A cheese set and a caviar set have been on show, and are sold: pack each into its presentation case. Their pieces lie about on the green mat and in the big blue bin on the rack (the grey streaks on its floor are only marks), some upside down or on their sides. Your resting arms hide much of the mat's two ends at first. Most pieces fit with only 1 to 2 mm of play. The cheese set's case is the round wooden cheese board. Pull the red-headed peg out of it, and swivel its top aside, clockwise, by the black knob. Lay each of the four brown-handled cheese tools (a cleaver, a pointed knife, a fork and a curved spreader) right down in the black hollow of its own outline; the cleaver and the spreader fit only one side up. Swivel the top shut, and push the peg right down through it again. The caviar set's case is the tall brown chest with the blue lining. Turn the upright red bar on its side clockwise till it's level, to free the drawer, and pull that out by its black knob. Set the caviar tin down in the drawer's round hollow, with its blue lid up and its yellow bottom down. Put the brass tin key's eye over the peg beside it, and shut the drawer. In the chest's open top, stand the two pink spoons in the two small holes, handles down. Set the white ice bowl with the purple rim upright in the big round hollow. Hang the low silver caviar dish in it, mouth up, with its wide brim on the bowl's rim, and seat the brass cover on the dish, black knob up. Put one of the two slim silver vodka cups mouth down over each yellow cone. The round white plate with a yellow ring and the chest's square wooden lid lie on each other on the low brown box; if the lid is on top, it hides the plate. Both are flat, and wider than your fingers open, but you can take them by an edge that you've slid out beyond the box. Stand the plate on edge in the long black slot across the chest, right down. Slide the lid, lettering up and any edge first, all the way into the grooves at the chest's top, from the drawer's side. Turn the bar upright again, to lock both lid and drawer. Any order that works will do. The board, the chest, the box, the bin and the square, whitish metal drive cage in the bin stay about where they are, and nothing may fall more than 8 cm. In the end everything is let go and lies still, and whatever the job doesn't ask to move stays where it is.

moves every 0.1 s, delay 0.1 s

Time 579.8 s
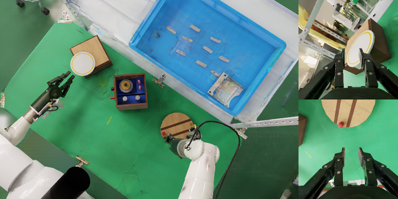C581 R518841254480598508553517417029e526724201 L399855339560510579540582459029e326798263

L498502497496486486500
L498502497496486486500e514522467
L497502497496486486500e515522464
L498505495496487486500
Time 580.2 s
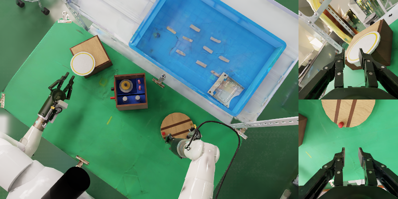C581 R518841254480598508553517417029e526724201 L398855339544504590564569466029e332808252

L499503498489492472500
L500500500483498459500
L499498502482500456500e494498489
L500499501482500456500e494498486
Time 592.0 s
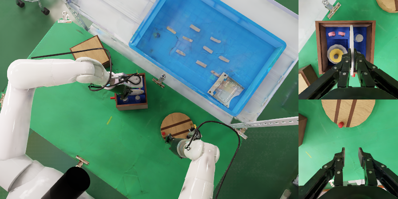C581 R518841254480598508553517417029e526724201 L474837314525597502507500400005e394732308

L499503500
L500505500
L500507500
L500506500
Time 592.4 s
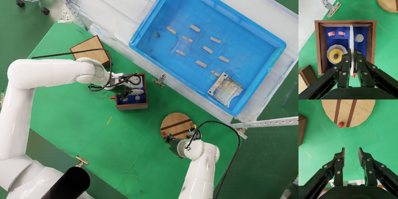C581 R518841254480598508553517417029e526724201 L474838314525597502508500400005e394733308

L500506500
L500507500
L499506500
L500506500
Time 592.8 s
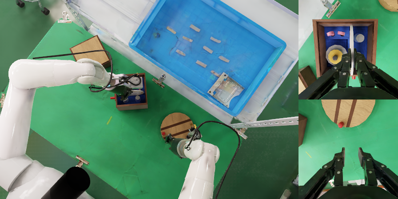C581 R518841254480598508553517417029e526724201 L474841314525597502507500400005e394734308

L501507500
L500506500
L500506500
L500507499
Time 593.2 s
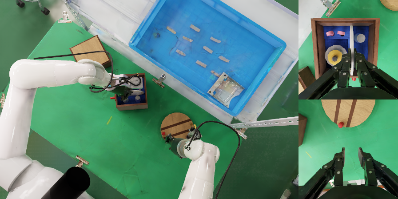C581 R518841254480598508553517417029e526724201 L474843314525597502508500400005e394736309

L499506499
L500506500e502508501
L500507501e502510501
L500506500
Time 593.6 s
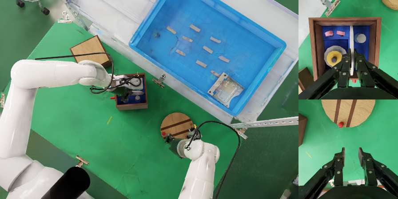C581 R518841254480598508553517417029e526724201 L474846314525597502507500400005e394738309

L500505500
L501506500
L501505500
L500506500
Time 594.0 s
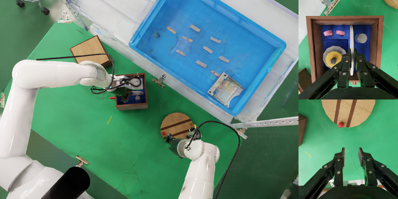C581 R518841254480598508553517417029e526724201 L474848314525597502507500400005e394740309

L500507499
L499506499
L500506500
L500507501
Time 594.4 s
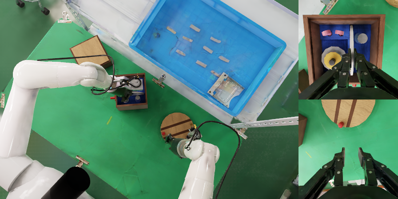C581 R518841254480598508553517417029e526724201 L474850314525597502507500400005e394741309

L500506500
L500506500
L500507500
L500506500
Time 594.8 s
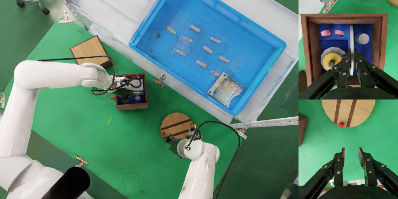C581 R518841254480598508553517417029e526724201 L474853314525597502508500400005e394743310

L500506500
L500507500
L500507500
L500505500
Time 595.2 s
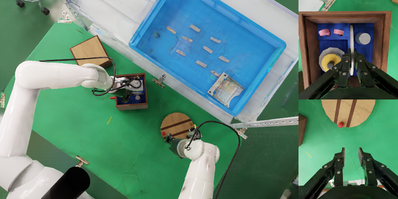C581 R518841254480598508553517417029e526724201 L474855314525597502508500400005e394744310

L500504500
L500505500
L500503500
hold
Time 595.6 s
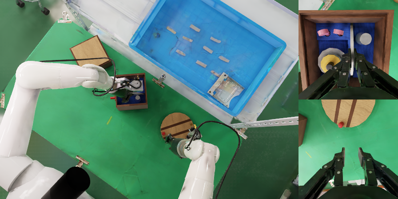C581 R518841254480598508553517417029e526724201 L474857314525597502508500400005e394745310

L500500500
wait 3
L500500500500500500514
L500500500500500500507
L500500500500500500505
hold
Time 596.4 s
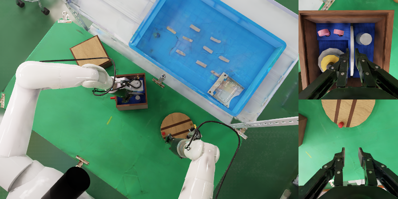C581 R518841254480598508553517417029e526724201 L474857314525597502508500400012e394745310

hold
hold
L500494500
L500487500
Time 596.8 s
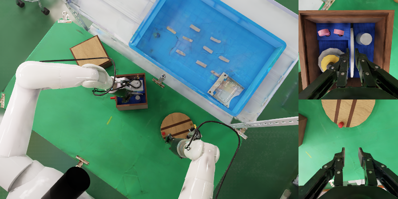C581 R518841254480598508553517417029e526724201 L474857314525597502508500400012e394744310

L502472500
L501463500
L502474500
L501492499
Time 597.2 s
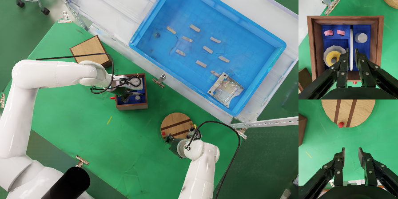C581 R518841254480598508553517417029e526724201 L474846314525597502508500400012e394739309

hold
hold
hold
L490500510504505503524
L479500521508510506524
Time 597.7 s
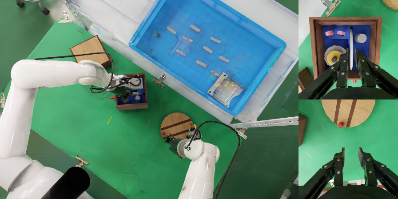C581 R518841254480598508553517417029e526724201 L473845315525597503506501400016e394738309

L481499521507508506517
L481499522507508506528
L477500525508510508525
L480500521506508507517
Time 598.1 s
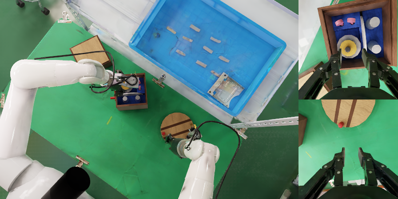C581 R518841254480598508553517417029e526724201 L465846323517598510491511401049e394736309

L481499521506508506524
L477499525507510508521
L480500521506508507515
L481500521506508507500
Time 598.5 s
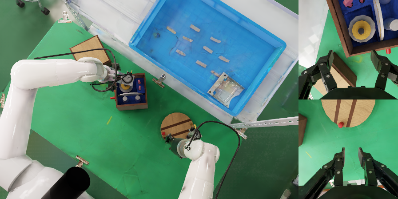C581 R518841254480598508553517417029e526724201 L456846332508598517477518405078e395735308

L477500525507511509500
L480500521505508507500
L481501520505508507500
L477502525506510510500
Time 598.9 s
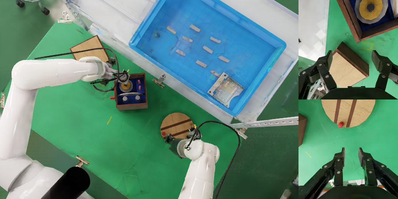C581 R518841254480598508553517417029e526724201 L448846340501597524462522410080e396734308

L480502521505507508500
L482503519504508508500
L477504523505511510500
L481504519504507508500
